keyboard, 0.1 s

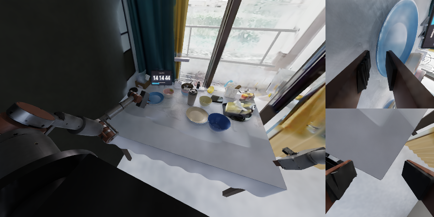R 617 599 214, 12 95 28, 95 -19 25, 72. L -151 722 816, 32 77 55, 38 -64 66, 22. Base. Head 23 45. Camera 766, -1 71 71, 100 1 0

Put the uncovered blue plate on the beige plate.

L> d1 f3 w3 x1
